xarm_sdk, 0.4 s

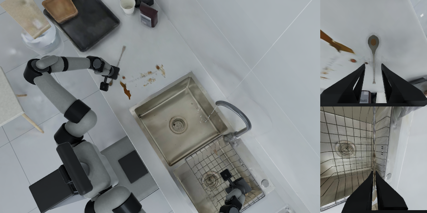R 527 -390 248, 42 19 -89, 90 4 43, 6. L 290 453 196, 17 14 -97, -66 75 0, 40. Camera 223 -163 1567, 14 22 -97, 85 -53 0
right.set_servo_cartesian([527.5, -390.5, 247.7, 153.9, -8.8, 96.7])
right.set_gripper_position(55)
left.set_servo_cartesian([289.9, 452.6, 196.1, -179.8, 12.9, -138.8])
left.set_gripper_position(378)

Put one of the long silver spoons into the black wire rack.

right.set_servo_cartesian([538.0, -405.5, 164.5, 155.9, -9.0, 93.9])
right.set_gripper_position(0)
left.set_servo_cartesian([286.6, 453.8, 179.1, -179.9, 12.4, -138.3])
left.set_gripper_position(397)
